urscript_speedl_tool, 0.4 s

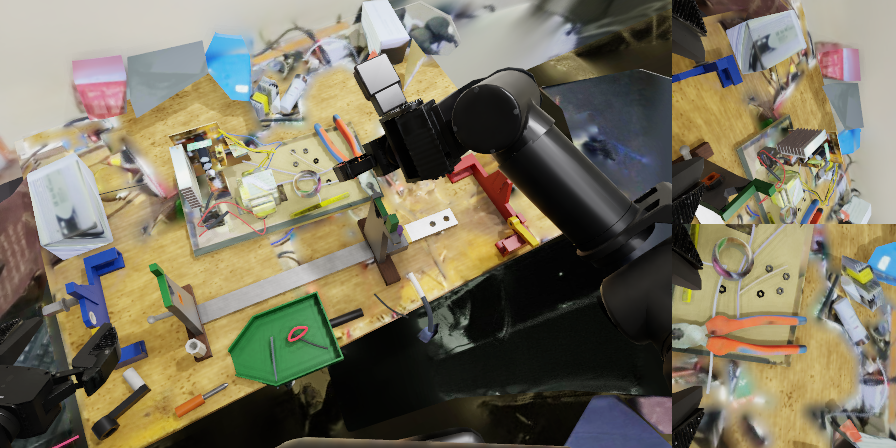R 53 730 454, -25 86 44, 86 0 50, 82. L -341 636 148, 6 59 81, 100 0 -7, 82. Camera 823, 0 91 41, 100 0 0

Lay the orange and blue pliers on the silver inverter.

speedl(in_tool([-0.004, -0.001, 0.015, 0.02, -0.02, -0.01]), a=5) # right
rq_move(0) # right
speedl(in_tool([0.000, 0.000, 0.000, 0.00, 0.00, 0.00]), a=5) # left
rq_move(0) # left
